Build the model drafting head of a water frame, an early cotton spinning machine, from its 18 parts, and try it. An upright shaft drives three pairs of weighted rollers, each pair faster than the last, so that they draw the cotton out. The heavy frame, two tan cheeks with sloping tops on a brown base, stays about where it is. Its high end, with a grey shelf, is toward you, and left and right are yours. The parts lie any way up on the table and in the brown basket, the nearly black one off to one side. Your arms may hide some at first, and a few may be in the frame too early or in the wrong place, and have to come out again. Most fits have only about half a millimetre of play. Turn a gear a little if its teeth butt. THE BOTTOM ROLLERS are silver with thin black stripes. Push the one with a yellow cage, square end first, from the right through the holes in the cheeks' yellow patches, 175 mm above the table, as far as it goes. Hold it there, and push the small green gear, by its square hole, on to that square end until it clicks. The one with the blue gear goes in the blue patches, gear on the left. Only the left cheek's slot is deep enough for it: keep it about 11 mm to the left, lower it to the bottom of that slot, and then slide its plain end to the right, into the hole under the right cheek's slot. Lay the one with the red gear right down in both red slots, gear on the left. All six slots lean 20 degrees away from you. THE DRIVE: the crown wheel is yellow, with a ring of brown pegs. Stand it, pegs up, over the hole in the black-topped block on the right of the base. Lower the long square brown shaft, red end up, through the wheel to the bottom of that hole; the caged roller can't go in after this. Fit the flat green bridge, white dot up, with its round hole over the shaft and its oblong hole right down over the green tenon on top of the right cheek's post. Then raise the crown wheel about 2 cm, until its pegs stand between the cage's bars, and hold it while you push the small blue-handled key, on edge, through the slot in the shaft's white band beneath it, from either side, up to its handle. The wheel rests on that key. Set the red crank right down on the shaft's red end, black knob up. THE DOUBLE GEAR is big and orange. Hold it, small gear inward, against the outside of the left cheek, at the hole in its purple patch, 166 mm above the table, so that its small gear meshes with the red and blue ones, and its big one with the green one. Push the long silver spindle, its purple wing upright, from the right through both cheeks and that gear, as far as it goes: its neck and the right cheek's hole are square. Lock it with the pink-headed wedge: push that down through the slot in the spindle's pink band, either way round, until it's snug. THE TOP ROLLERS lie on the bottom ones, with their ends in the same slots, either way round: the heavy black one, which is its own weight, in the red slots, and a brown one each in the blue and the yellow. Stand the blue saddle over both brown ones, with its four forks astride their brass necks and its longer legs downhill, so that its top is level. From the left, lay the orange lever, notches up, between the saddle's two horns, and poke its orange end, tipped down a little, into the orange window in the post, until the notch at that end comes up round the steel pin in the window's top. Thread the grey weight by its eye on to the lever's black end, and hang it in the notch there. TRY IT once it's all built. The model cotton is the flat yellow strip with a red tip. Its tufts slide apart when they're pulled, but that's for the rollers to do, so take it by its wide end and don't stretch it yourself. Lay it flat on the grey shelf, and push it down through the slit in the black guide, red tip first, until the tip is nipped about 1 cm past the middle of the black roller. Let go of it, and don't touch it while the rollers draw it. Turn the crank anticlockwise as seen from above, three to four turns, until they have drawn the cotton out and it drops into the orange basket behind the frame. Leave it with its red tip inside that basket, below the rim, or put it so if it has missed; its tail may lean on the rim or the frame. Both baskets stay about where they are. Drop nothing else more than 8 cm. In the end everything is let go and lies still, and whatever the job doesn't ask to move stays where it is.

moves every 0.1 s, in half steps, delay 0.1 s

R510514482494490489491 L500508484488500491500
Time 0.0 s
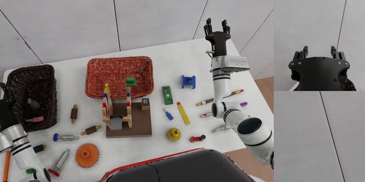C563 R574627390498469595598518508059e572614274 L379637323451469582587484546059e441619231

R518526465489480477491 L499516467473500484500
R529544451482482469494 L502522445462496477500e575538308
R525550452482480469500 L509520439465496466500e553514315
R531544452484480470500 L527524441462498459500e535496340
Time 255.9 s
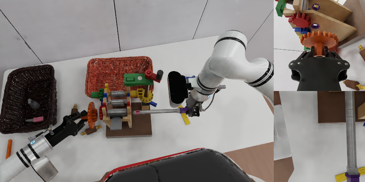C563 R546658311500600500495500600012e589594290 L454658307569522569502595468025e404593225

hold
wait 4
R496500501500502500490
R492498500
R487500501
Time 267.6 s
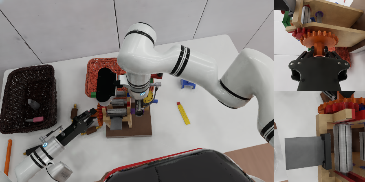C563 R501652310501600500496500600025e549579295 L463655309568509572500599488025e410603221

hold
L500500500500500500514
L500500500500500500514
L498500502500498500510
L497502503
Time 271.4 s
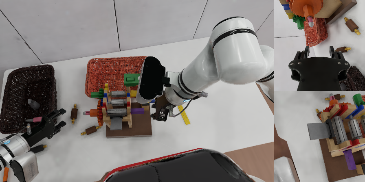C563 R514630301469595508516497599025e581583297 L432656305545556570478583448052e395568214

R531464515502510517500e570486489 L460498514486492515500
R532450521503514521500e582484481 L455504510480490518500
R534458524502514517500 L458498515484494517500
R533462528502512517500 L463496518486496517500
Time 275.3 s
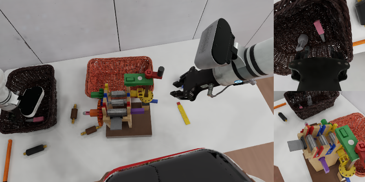C563 R525615310449585517531500595025e603582290 L389677315477597510477505403052e415571260

L521530505
L514528503e507530497
L510530502e509532496
L512534492
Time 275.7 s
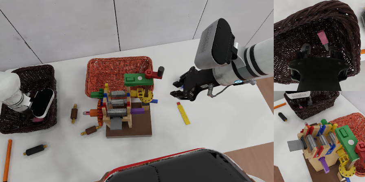C563 R525615310449585517531500595025e603582290 L393683316476597511476505403052e419577261

L507528495
L502522500
L502520498
L502516498
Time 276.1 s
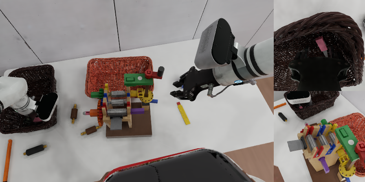C563 R525615310449585517531500595025e603582290 L394687315476597510476504403052e421581261

L502516500
L500516500
L500516500
L500510500
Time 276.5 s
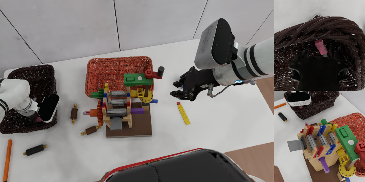C563 R525615310449585517531500595025e603582290 L394690315476597510476504403052e423583262

L500506500502500500460
L500504500502500500460
L496502499500500502460
L494500501500500502479
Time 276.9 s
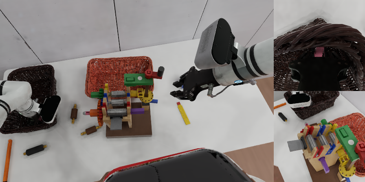C563 R525615310449585517531500595025e603582290 L394691315476597511477505403018e423584262

L500498502500500500483
L500498502500500500483
L500498502500500500484
hold
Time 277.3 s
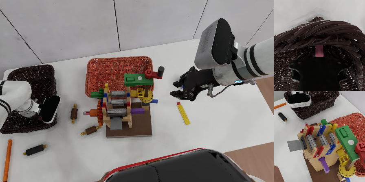C563 R525615310449585517531500595025e603582290 L394691315476597510477505403018e423584262

hold
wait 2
L502478500
L503456503
L495434503
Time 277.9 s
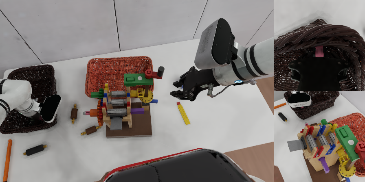C563 R525615310449585517531500595025e603582290 L396688315477597510477505403018e421580261

L495426503
L498422502
L498420502
L504420501505496497490
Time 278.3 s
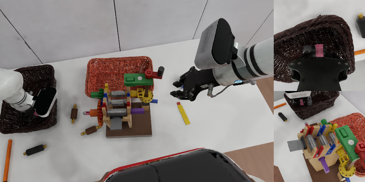C563 R525615310449585517531500595025e603582290 L396673315477597510476504403018e414569259

L514420501510490492490
L521438498514482485490
L526456495517478479490e456476449
L529468490520476476490e456486441
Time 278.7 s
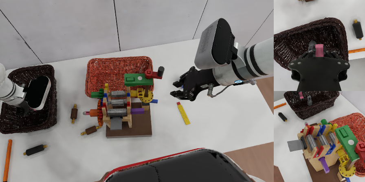C563 R525615310449585517531500595025e603582290 L403661316486598517489516402018e408560253

L526474485520474476490
L525474487518474475490
L529474490519474478490
L529476490519474478490
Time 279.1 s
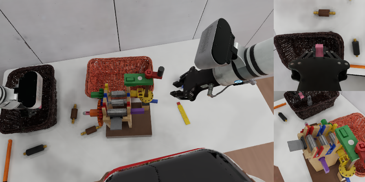C563 R525615310449585517531500595025e603582290 L411655315499595530511530405018e401557241

L529476490520476476490
L529478490520476476490
L529480488518476475490
L529480488517476477490
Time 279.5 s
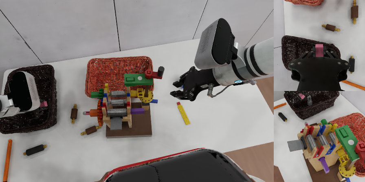C563 R525615310449585517531500595025e603582290 L418650314510589544533538414018e397555231

L529480490519474478490
L531482490519476478490
L531482490520476476490
L533484489520476476490
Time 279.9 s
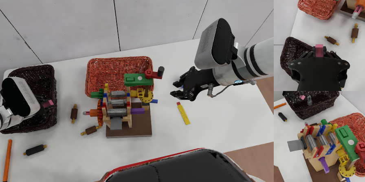C563 R525615310449585517531500595025e603582290 L426646313516580558556541428017e395555220

L534486487519478478490
L536492485519480478490
L536496485517478477490
L536500483516474475490
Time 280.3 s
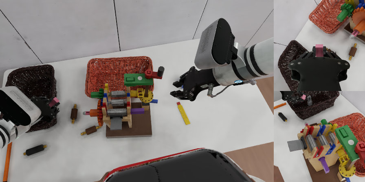C563 R525615310449585517531500595025e603582290 L433641312517567572573540445017e396568208

L540496486518474473490e545630418
L540498486519474471490
L537498490519474471490
L534502493518474473490
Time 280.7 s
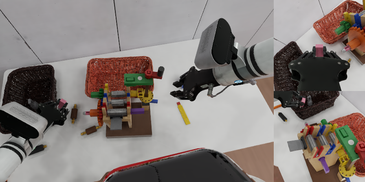C563 R525615310449585517531500595025e603582290 L440640311515554583587532464017e406591193

L534502495519474471490
L534500495516476473490
L532498495515478477490e636570452
L532492493515480479490e641554457
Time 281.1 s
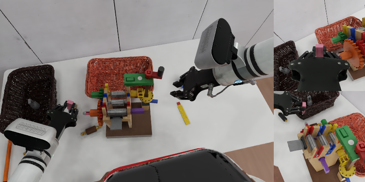C563 R525615310449585517531500595025e603582290 L446640310510543590595523479017e424605184

L528490492514478474490
L515494495507486485490
L511494496506488489490
L513494495508488490490
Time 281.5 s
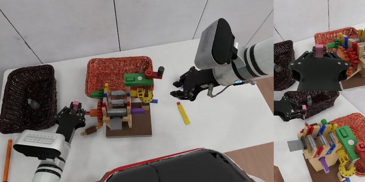C563 R525615310449585517531500595025e603582290 L451638309504534594599511492017e446612177

L515494495508488490490e577500486
L507498495506492493490e559500493
L509498498505492489490
L509500496507490487490
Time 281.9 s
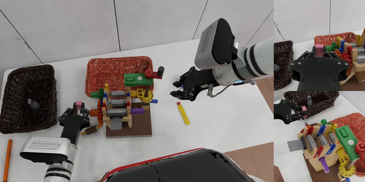C563 R525615310449585517531500595025e603582290 L454637308500530596600506498017e457612175

L513500497506490489490
L509502496506490491490
L505500497503494495490
hold
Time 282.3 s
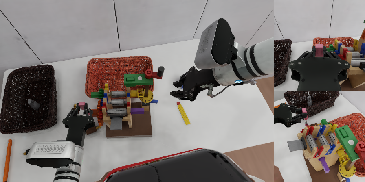C563 R525615310449585517531500595025e603582290 L456637308496526597600500504017e463611174

hold
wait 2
L502498500502498498504
L502498502504496499500
L500504502
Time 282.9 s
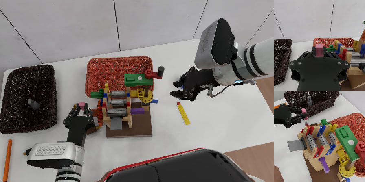C563 R525615310449585517531500595025e603582290 L456637308495525597600499505017e465611174

L500510500
L500512500
L502510500
L502516500
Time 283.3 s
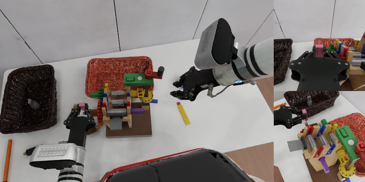C563 R525615310449585517531500595025e603582290 L456639308494524597600499506017e465611175

L500522500
L500520498
L498516498
L498514500
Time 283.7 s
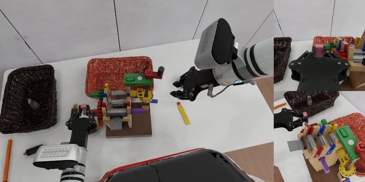C563 R525615310449585517531500595025e603582290 L456642308495524597600499506017e464612175

L498516500
L498514500
L498514500
L498516500
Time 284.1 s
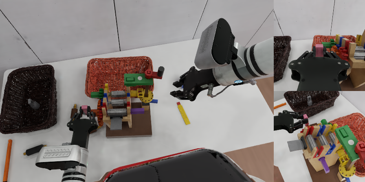C563 R525615310449585517531500595025e603582290 L457645308495524597600499506017e463612175

L498510500
L498508498
L498508498
L498508498
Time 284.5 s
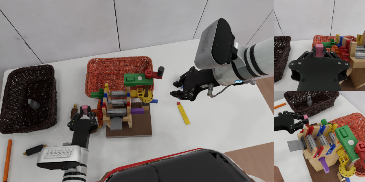C563 R525615310449585517531500595025e603582290 L456645308495523597600499506017e463612176

L498508498
L497508497
L498508498
L498508498
L498508498
L498508498
L498508498
L498506498
L498506498
L498504498500500500490
L500502500
L500502500500500500514
L500502500498500500514
L500502500500500500511
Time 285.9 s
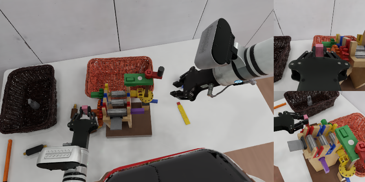C563 R525615310449585517531500595025e603582290 L456646308495525597600499505028e463612176

L500492502
L502492502
L502490502
L502492502
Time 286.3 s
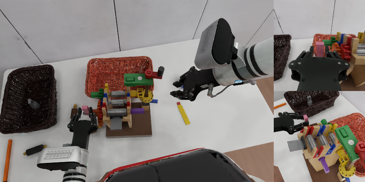C563 R525615310449585517531500595025e603582290 L456646308495524597600499506030e463612175

L503492486
L504492472
L499494469
L496498481
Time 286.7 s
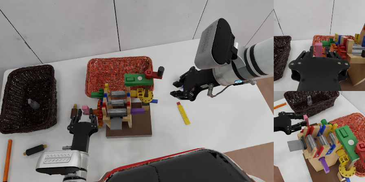C563 R525615310449585517531500595025e603582290 L457644304495523597600499505030e462610173

L498498483
L500498484
L500498482
L500498484
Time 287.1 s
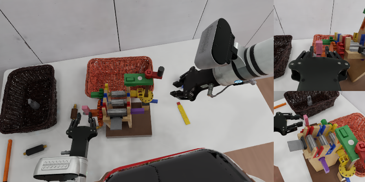C563 R525615310449585517531500595025e603582290 L457643302495523597600499505030e462608170

L498498483
L498498483
L499498487
L499500494
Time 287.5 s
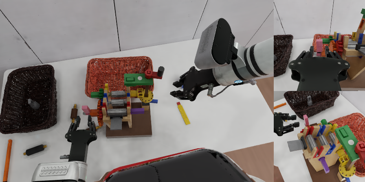C563 R525615310449585517531500595025e603582290 L457643299495523597600499505030e461606168

hold
hold
hold
L487510493490508506513
L474520486481516512513
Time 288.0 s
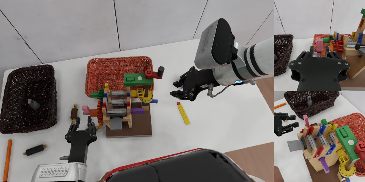C563 R525615310449585517531500595025e603582290 L456644298496525597600500504034e457605167

L465526484476524517508
L467530484473526519500
L465530484473528519500
L463532484473528519500
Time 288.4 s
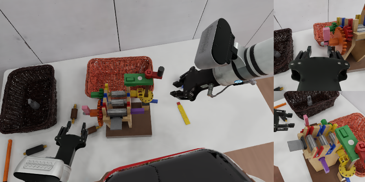C563 R525615310449585517531500595025e603582290 L449650295508543590599509487042e439601168

L458534485475528521500e382456533
L458532485475528521500e390450543
L456534484473526519500
L452534485473526521500
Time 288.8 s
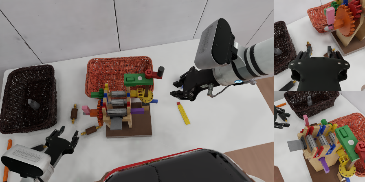C563 R525615310449585517531500595025e603582290 L441657291517560578593518467042e417590177

L450534485473526521500
L450534487473526521500
L445532490475526521500
L444526494477526522500
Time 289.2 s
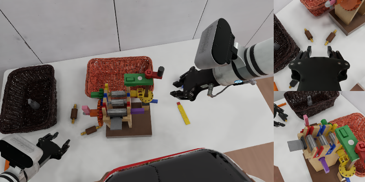C563 R525615310449585517531500595025e603582290 L432665286521576561582520447042e400575192

L441524497477526522500
L440524501477526520500
L439522507477522520500e492480566
L443522506476520517500e498510547
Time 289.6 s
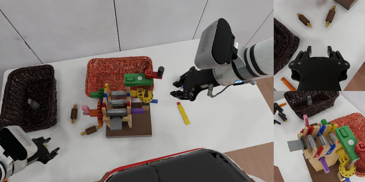C563 R525615310449585517531500595025e603582290 L419672284518589542568520429042e394563210

L452530496474522517500
L452532494474522517500
L453530500476524517500
L457526501477522513500
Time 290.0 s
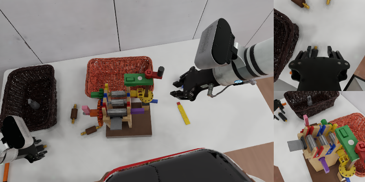C563 R525615310449585517531500595025e603582290 L408679282511597522553513416042e395566220

L474516505484514509500
L480514506488510508500
L479514502488512508500
L477512503488512508500
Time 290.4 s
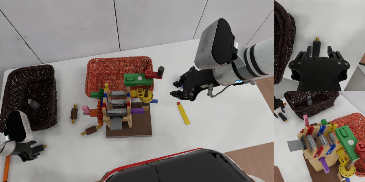C563 R525615310449585517531500595025e603582290 L402682281506599511544507411042e396569229

L489508504493508505500
L495508505495506503500
L491508502493506503500
L489508504493506505500
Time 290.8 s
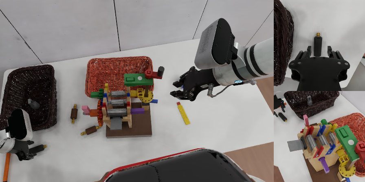C563 R525615310449585517531500595025e603582290 L399683282504600506540504409042e398571233

L491506504495506505500
L491506502495506503500
L489506502493506503500
L497506503
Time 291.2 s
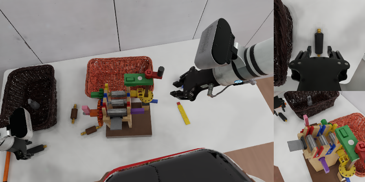C563 R525615310449585517531500595025e603582290 L396685281500600501536501407042e399572236

L505502505
L504500501
hold
hold
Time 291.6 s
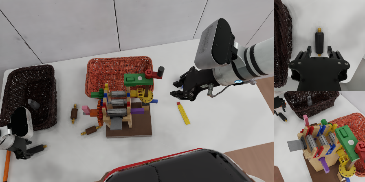C563 R525615310449585517531500595025e603582290 L396685282500600500536500407042e400574238

L504516501
L504530501
L506534501
L504528501
L502524498
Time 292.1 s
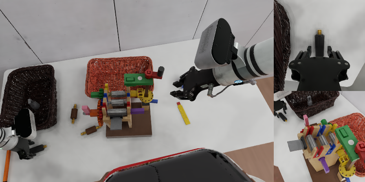C563 R525615310449585517531500595025e603582290 L396690282500600500536500407042e402577239

L502520498
L502518498
L502518500
L500518498
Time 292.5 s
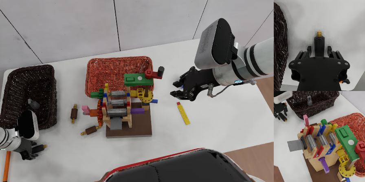C563 R525615310449585517531500595025e603582290 L397694282501600500536500407042e403579240

L500514498
L500508498502500500460
L500504500502500500460
L498502498500500500471
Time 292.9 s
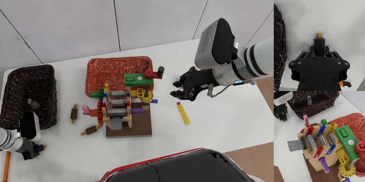C563 R525615310449585517531500595025e603582290 L397695282501600501535501407026e403581240

L498502498500500500476
L498502498500500500476
L498502498500500500476
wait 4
L500476498
L500452498
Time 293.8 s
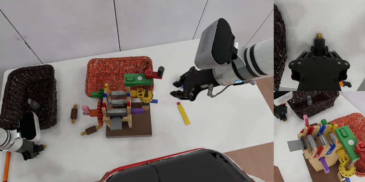C563 R525615310449585517531500595025e603582290 L398694282501600501536500407026e402579239

L507436504
L518434512
L541426517
L553418520
